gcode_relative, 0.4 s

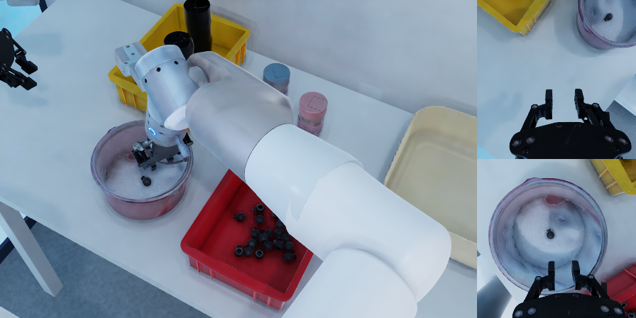R 435 115 107, 16 30 -94, 87 -50 -2, 22. L 424 356 183, 30 -36 -88, -77 -64 0, 27. Camera 33 -265 853, 50 30 -81, 51 -86 0

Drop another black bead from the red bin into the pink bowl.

T1 G91 G1 X9.2 Y-94.8 Z-1.7 A-1.7 B1.4 C-4.4 S22.0
T2 G91 G1 X0.0 Y0.0 Z0.0 A0.0 B0.0 C0.0 S27.7
